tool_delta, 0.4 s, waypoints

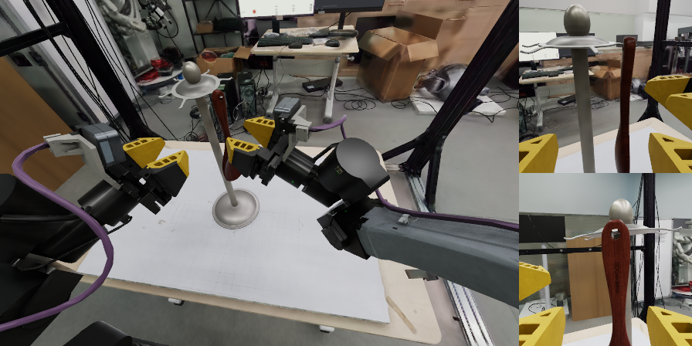R -48 218 292, -81 -34 48, 50 3 87, 49. L -166 213 255, 59 -13 80, 81 0 -59, 54. Camera 555, -6 74 67, 100 8 0

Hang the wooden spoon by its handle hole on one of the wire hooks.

R514497472501493498501 L501500500500500500501
